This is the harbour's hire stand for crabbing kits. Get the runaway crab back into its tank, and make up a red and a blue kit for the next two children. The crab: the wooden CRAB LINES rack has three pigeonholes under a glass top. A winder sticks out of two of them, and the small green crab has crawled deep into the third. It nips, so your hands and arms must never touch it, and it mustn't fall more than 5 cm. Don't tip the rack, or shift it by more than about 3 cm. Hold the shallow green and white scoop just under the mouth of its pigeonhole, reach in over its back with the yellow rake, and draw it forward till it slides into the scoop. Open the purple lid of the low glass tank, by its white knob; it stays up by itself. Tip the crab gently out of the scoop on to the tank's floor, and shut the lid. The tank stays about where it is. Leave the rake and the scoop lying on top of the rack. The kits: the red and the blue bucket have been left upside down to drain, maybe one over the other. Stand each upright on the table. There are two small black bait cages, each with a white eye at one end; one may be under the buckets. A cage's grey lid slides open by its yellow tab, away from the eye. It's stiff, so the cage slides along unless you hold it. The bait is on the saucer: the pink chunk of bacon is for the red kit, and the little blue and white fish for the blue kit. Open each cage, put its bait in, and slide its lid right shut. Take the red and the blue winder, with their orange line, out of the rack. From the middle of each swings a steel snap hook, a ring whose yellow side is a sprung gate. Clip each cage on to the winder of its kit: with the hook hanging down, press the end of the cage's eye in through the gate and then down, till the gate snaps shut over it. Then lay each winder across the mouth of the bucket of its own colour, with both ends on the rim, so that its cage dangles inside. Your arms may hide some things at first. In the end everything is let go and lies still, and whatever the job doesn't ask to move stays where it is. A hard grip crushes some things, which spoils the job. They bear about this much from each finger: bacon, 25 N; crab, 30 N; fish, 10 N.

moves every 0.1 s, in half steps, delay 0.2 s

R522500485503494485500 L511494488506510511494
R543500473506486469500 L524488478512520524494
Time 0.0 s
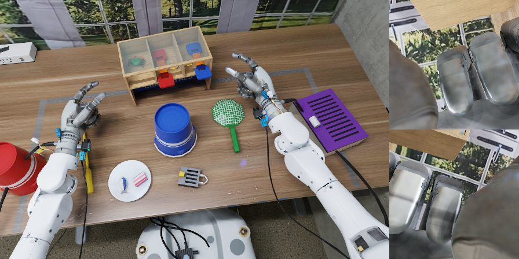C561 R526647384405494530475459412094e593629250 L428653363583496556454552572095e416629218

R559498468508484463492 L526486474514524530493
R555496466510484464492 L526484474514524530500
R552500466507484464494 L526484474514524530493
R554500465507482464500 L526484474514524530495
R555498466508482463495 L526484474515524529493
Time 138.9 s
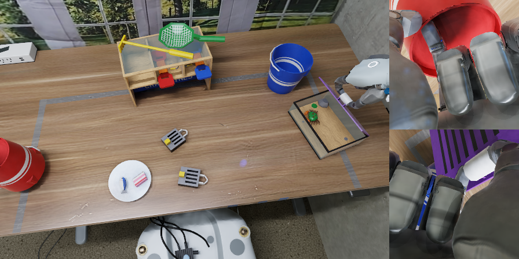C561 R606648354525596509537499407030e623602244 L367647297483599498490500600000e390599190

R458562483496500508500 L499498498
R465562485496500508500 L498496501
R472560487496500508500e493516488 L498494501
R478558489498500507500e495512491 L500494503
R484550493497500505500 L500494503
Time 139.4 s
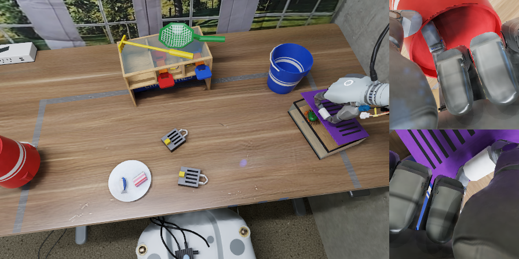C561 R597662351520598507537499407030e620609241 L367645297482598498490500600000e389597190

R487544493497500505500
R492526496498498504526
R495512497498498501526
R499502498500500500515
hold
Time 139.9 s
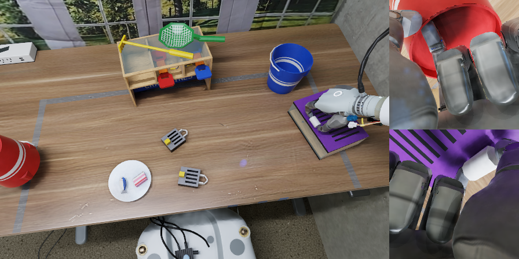C561 R595670349516598506538499408049e619611240 L367644297482598499490500600000e389597190

hold
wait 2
R500476500
R500456500
R501448504
R503468503
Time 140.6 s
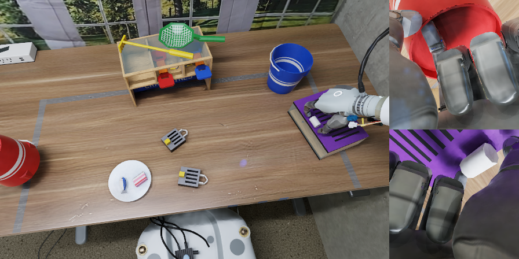C561 R594666349516599506538499407050e619610240 L367644298482598499490500600000e389597190

R501476502
R500474500
R501472502
R503478500
R503482500
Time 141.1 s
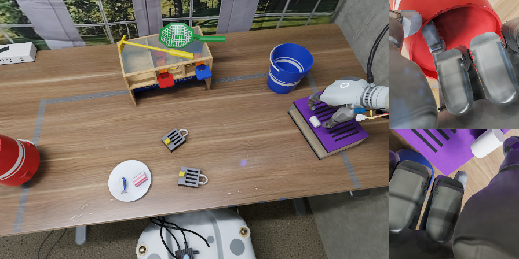C561 R594659349516599506538499407050e621608240 L367644298482598499490500600000e389597190

R501482502
R501482502
R501482502
R501486502
R501492502
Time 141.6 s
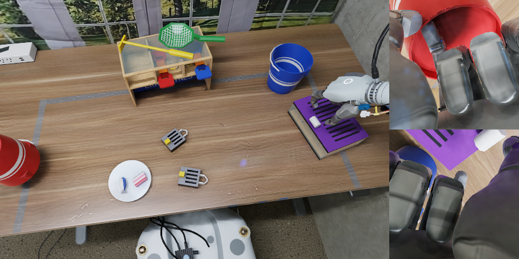C561 R595656349516599506538499407050e621607240 L367644298482598499490500600000e389597190

R501496502
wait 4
R472488497495502509500 L508494501502498490500
R444476491489502519500 L517486505503496482500
R430472489488502520500 L517486505504494476500
R451484493490502513500 L511492501503496485500
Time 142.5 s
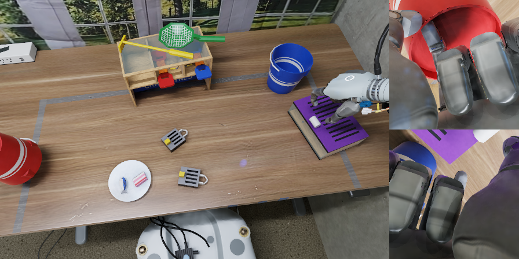C561 R590652349510599502537498407050e621606241 L369642298489599500489498599000e389597190

R449484494491500515500 L513496500502496486500
R438480490489502519500 L520492502502494480500
R430476489488502520500 L521492504504494476500
R450484492491502515500 L514500499502496483500
R451482493491502515500e505490503 L517502499500496484500
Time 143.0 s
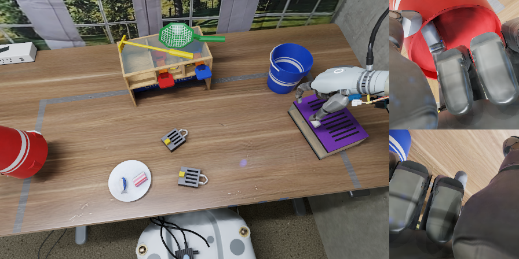C561 R575646346494600492535495406050e620607244 L373637300505600505485496599000e389597190

R440478489489502519500e507488505 L522498502502496480500
R430478487488502520500 L528500503502496478500
R450488489490500513500 L518504501502496483500
R450484492491500515500 L521504501502496483500
R440478492489502519500e501496507 L527504502504494479500
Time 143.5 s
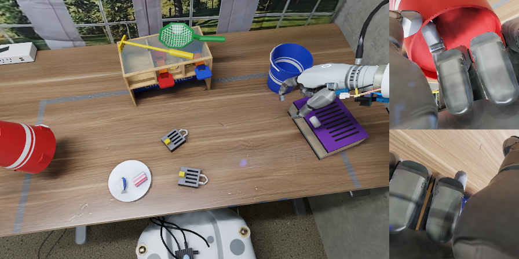C561 R562641344480597484534492406050e619607245 L378635301520598508481496598000e390599190

R429476488486502521500e501496507 L534504504502494478500
R451488490490502513500 L524506501503496485500
R448490490491502515500 L525504503503498485500
R437484489488502520500 L529502505504496479500
R425482486486502521500 L536500507504496476500
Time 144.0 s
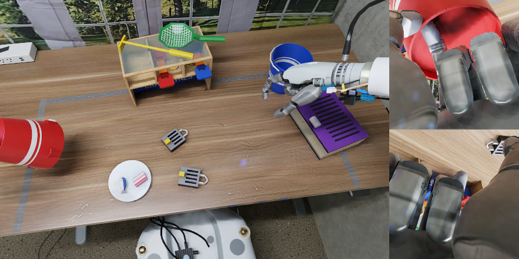C561 R549636342465591476533488406050e618608247 L384635303534593512477496597000e392603188

R450488492493502513500e495504504 L525504503503498485500
R448490490491500515500e495504504 L525504503503496485500
R440492489487502518500 L531502506504494479500
R425492486485502523500 L538502506504496473500
R450494489493502513500 L525504503502498483500
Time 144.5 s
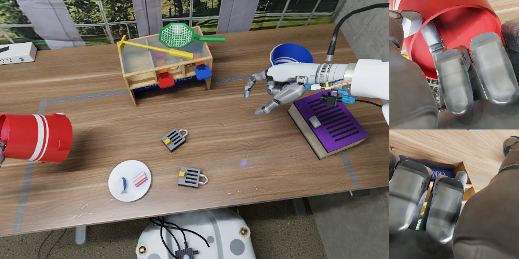C561 R534632340450581468533484407050e615611248 L391633305549586518472496596000e395607187

R451496490493502513496 L524504504503496485500
R437496489488502520500 L531498506505496481500
R423498485486502524500 L538502506506496475500
R451498490491502515500 L525506503503496485500
R453496489491502515500 L525504503503496485500
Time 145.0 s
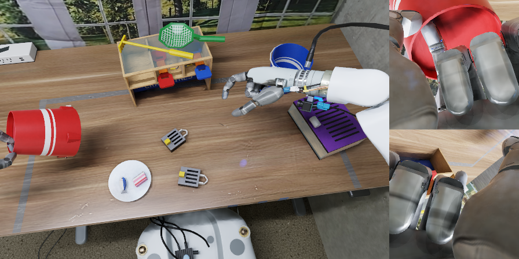C561 R519630338437568463534481408049e609617248 L398632306562575523469497595000e399612185

R438494490489502519500 L531500506504496479500
R422496483486502524500 L536500507504496473500
R450498489491500515500 L525504503502498483500
R452500488490500513495 L525504503503496485500
R440496489488502517495 L531500506505494481500
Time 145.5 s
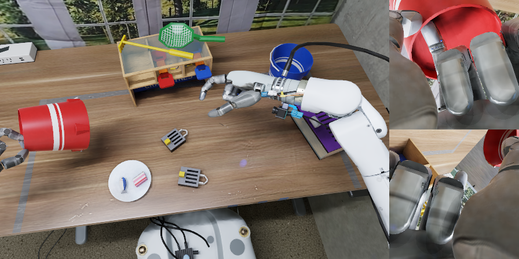C561 R506629335427555459535478409049e602624248 L404632308572564527466499594000e404617184

R422496483486502524500 L541502506504496476500
R452498488491502515500 L527504502502498483500
R453502489490502513500e481512495 L525502503503498485500
R438496490488504520500e471518495 L531498506504496479500
R421496481486502524500 L539500507506496475500
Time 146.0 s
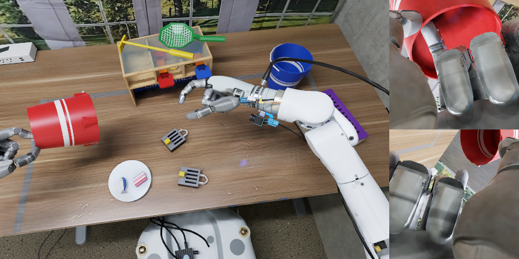C561 R494628334419540457536475410044e595629247 L409630309579552532462501593000e409621182

R450502486490500513500 L527504504503496485500
R453502489490500513500 L527504504503496485500e517508492
R441498491487502518500 L531498506504496479500e521512491
R428496484486502521500 L539502504504496476500
R452500488491502515500 L528504503502498483500
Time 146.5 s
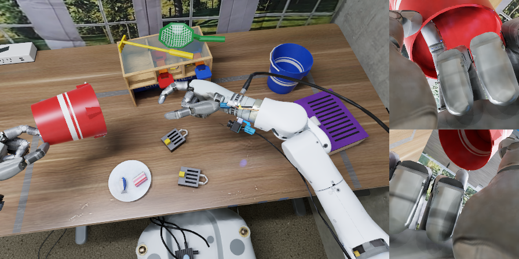C561 R479626331413522455538473412044e587633245 L416629312586536537459504591000e414624181

R461502490492502512494 L521502501503498488500
R464500493493502511494 L520500502503498488500
R463500489493500511500 L522500502503498488500
R470500491495500509500 L518502501501498489500
R475502494495500507500 L514502502501498492500
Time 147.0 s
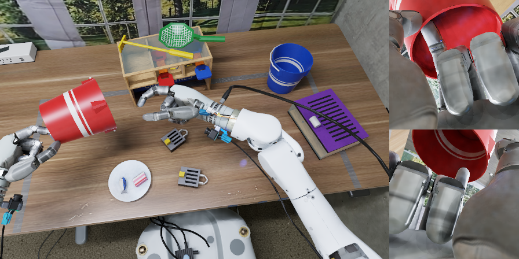C561 R468625329411509456540471413037e578636243 L421629313588525540458507590000e419627181

R478502495495500507500 L511502501501498494500
R482500497497500505500 L510502500501500494500
R483498495497500505500 L510502500501500494500
R483498495497502505500 L510504500501498494500
R483500495497502505500 L510504500501498494500
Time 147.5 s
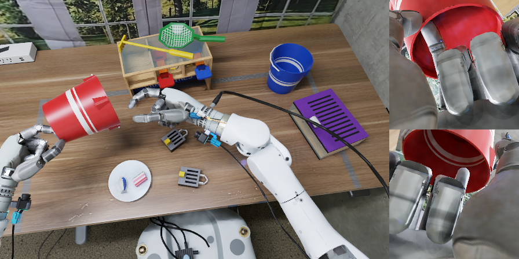C561 R464625329410503456541470414037e574637242 L423628313589520541457508590000e421629180

R489502496 L509504498
R495502497 L506504498
hold
hold
hold
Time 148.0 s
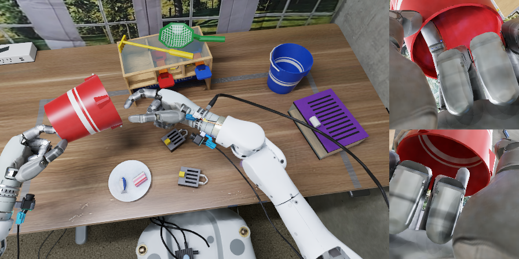C561 R462625328410500457541470414037e573638242 L424628313589518542457508590000e423629180

hold
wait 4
R480502503503492500500
R458502505503486500500
R453500502503488500500
R461498496502492499500
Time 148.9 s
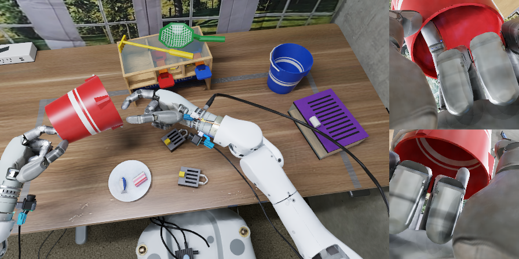C561 R458625328412500453545471416037e571637244 L425629313589518542457509590000e423629180

R468500489
R472500487
R482502491500500500464
R493500495500500500464
R500500500500500500492
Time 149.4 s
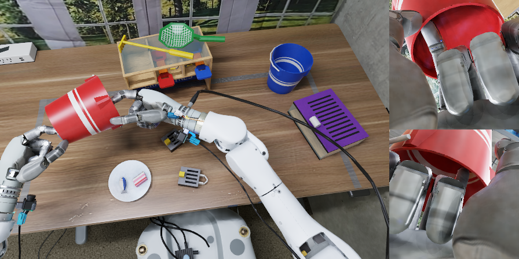C561 R450625326414501449548471417009e567636248 L425629313589518542457509590000e423629180

hold
hold
hold
L498500501500500500534
L498500501500500500534
L500500500500500500522
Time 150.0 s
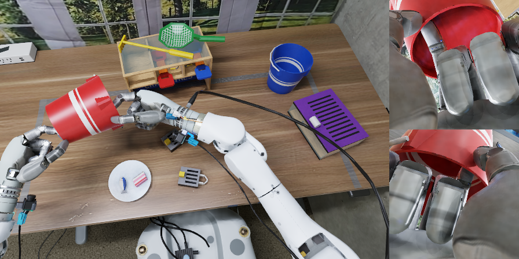C561 R450625326414501450548471417001e566636248 L425628313589518542457509590011e423629180

R499502496
R499502496
R499502496
R497502497
R497502497 L489498496
L477496490
R528500506504502486500 L469494487
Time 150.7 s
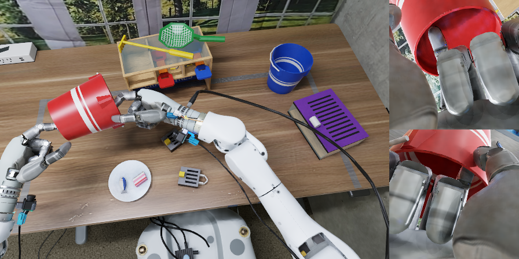C561 R451625326414501450548471417001e568636248 L424628313589517541457509590032e422629180

R560498524510508471500 L469498487
R557488526511508478500 L478502489497500503500
R554480523512508480500 L488512492496502514500
R563490524512508473500 L497516493493506523500
R556488525511508478500 L498512494494504518500
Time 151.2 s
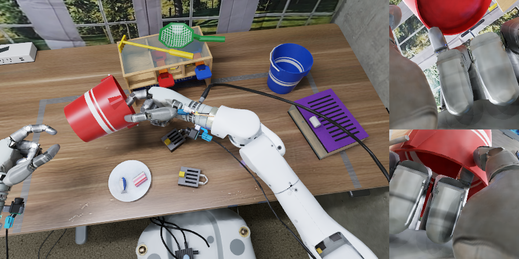C561 R459627328414518452541467415001e576635249 L419627310589521541457508590032e420627179

R552482523511508478500 L506514498493504521500
R562486522510508471500 L516522497493506529500
R553484524511508478500 L512514498493506523500
R553480524514508479500 L512514498493506523500
R563488524513508472500e553462527 L516522500491506530500
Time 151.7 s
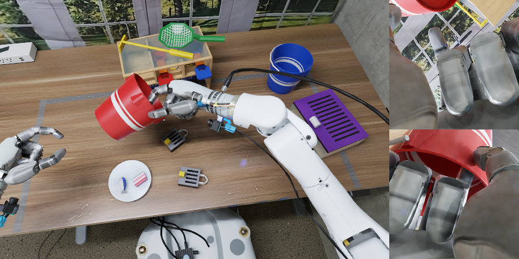C561 R474626332418541459528466410001e587630253 L422631310585540535460504592032e415624178

R553486524510508477500e544466526 L512514498495506522500
R549480522511506478500 L512512498495506522500
R559488522513508472500 L517522499491506530500
R550486524511508478500 L514514499493506523500
R548484521511506478500 L514512499493506523500
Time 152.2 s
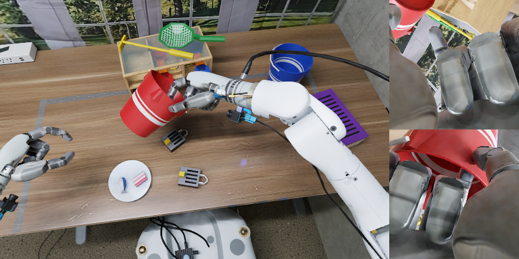C561 R487627336429562467515468407000e597622258 L426636310574561527465501594032e411621178

R562490522512506470500 L514522499491506530500
R550486524512506477500 L514514499495506522500
R543490525512506480500 L512510498497504515500
R554504529510506474500 L509514498494504515500
R551502528510506477500 L510510497494504512500
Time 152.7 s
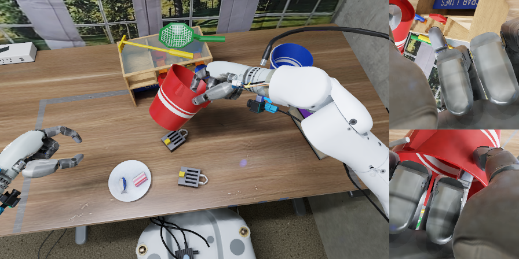C561 R499627340442577475505472404000e605613263 L429639311562575522468499595032e407617177

R545504531509506480500 L507510497496504511500
R549516535510506477500 L509514498496504514500
R550516540510506477500 L509514498496504514500
R548522541509506480500 L510510497496504511505
R548528544509506480500 L509510498496502511505
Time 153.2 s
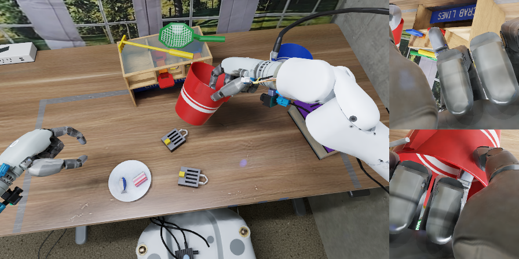C561 R512631347459590483495479402000e610605266 L431641311554582517472498596032e405616178

R550532547508506478500 L509512498494502512500
R532518533506504485500 L507510497496502508500
R532518533507504487500 L506508498496504508500
R541526541507504484500 L506510498496504511500
R550532550509506480500 L507510499497504512500
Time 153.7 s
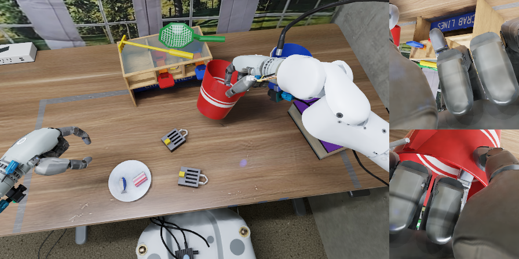C561 R522639355473596489489486402000e611600268 L432643310547587514473499596036e404614179

R534520536506504485500 L507506499499502508500
R533522535506504485500 L507508499496502508500
R542528543509504482500 L507510499496502511500
R549534548509506480500 L507510499496504514500
R532520531506504488500 L507504499496502508500
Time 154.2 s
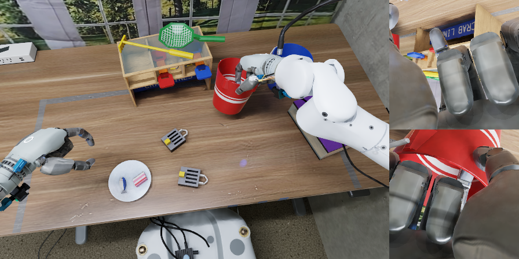C561 R532647364488599495483493402000e610599270 L434645310539591511475499597036e402613179

R525522528504502489500 L507506499498502510500
R530530535507502487500 L510512500495504517500
R525534528505504491500 L513514500495506519500e478480515
R510530515 L516510500495506519500
R502524509 L514512499495506519500
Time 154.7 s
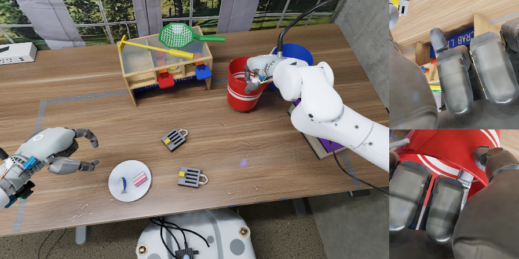C561 R540656371500600498480498402000e609600271 L436647310528596507478499598036e400611181

R503524507 L516512500494506518500
R504518502502500499534 L510508500496504511500
R504510502500502497534 L506502501
R503502503500502500522
R501492507
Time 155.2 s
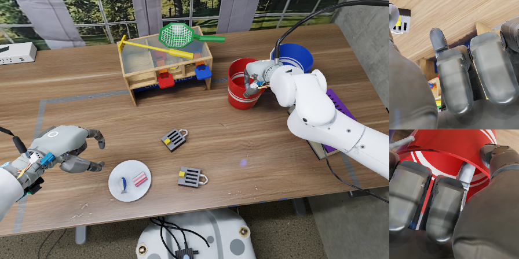C561 R541662371501600499480499402029e608602271 L438649310518598504482500598036e396608185

R501490507
R501492507
R501494504
R501472504
R500454503
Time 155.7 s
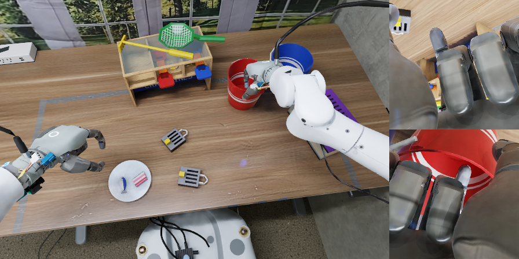C561 R540661372500600499480499402032e608601271 L438649310517598503482500598036e396608185

R499446506
R498466504
R500474503
R500476500
R498472501
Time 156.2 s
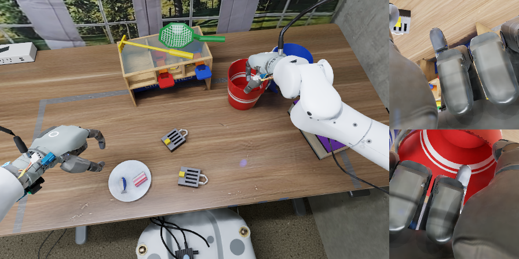C561 R541653372500600499480499402032e609599272 L438649310517598503482500598036e396608185

R498476501
R498480501
R501482502
R501482502
R500482500
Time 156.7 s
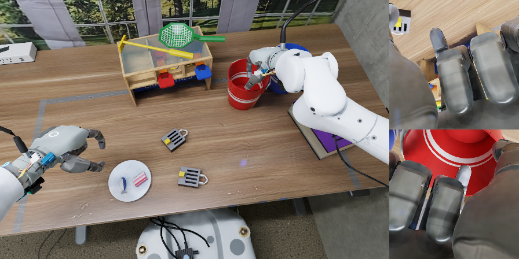C561 R540648372500600499480499402032e609597273 L438649310517598503482500598036e396608185

R498488501
R498494501
hold
hold
hold
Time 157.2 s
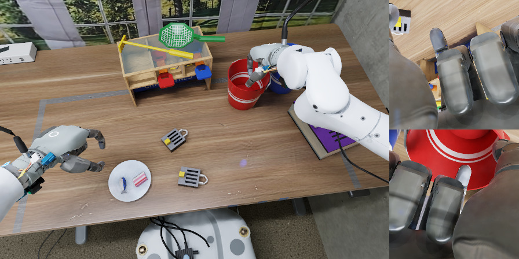C561 R540646372500600499480499402032e610596273 L438649310517598503482500598036e397609186

R481496489500488503500 L521516514500490500500
R460494479498478507500 L543532527500482500500
R452492475499474508500 L567534529500482497500
R453492476499474508500 L571532530502484496500
R454494475498474510500 L570532533502482496500
R456494477498476510500 L569534532500482497500
R457496478498476507500 L573534531499484496500
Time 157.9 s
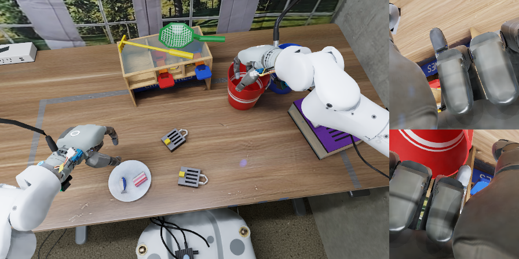C561 R529644366493600497502497400032e611595272 L447658318515599507464499593036e402617192

R453496476498474507500 L573536531499484496500
R453494476498476510500 L568538530500482497500
R454496478498476510500 L568538530499482498500
R454500478499476508500 L569540532497482497500
R454504478499476508500 L569540532497482497500
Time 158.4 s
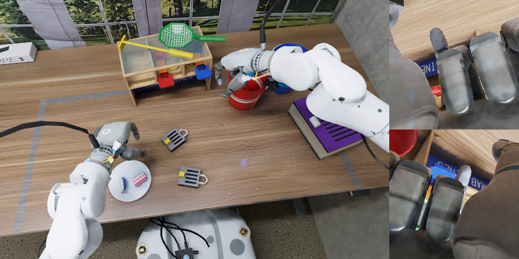C561 R517643360487599493524496403032e611596272 L461666327514599510448498585036e416629203

R455514479496478508500 L566540531499482498500
R458526480496478508500 L566540531499482498500
R461532480498478507500 L563540531499482498500
R464546480498480507500 L539524520499490498500
R462558482498480507500 L518510506
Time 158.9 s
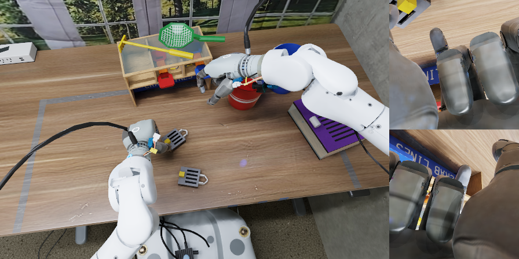C561 R506647354482598488543497410032e607599274 L475676335513599512434500575036e433637213

R468560482497484505500
R473564483495486504507
R475566484497486505507
R475570484497486505500
R484554490497490503500
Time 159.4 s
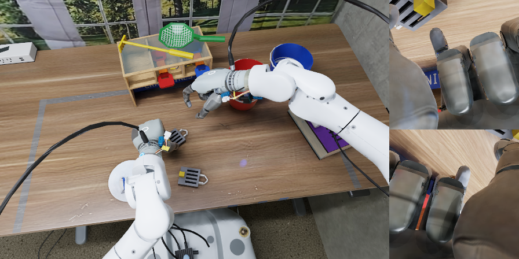C561 R498660350479596484557499418037e601604276 L478677335513599511433500575036e439638216

R487544493498492501500
R485538494500494503500
R485536491498494501500
R491532492498494501500
R491524495
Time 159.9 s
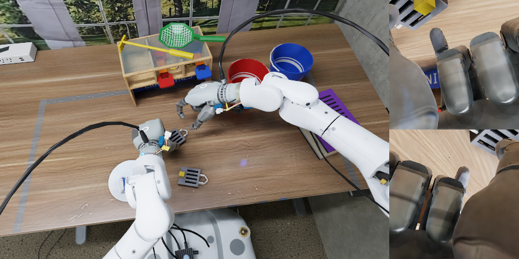C561 R494672348478596481563499422038e595607278 L478677336513599511433500574036e439638216

R492520496498496501500
R493516495
R495514497498496501500
R495514497
R493514498500496500500
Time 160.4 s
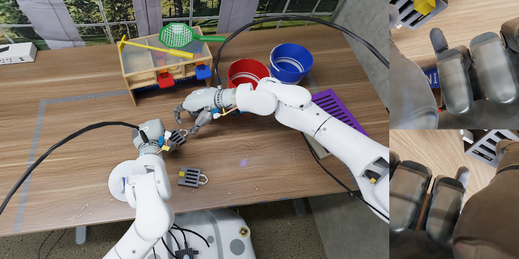C561 R492676347478595480565499424038e591608279 L478677336513599511433500574036e439638216

R496512498
R496506498
hold
hold
hold
